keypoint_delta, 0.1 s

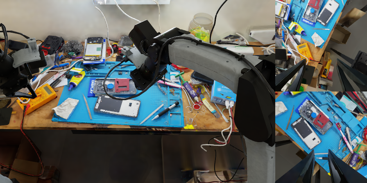R 10 577 495, -25 93 29, 73 -2 69, 36. L -316 510 434, 32 94 13, 41 -1 -91, 77. Camera 703, 0 78 62, 100 1 0

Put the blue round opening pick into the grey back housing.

R508487497494496504487498498 L500500500502500496498499505
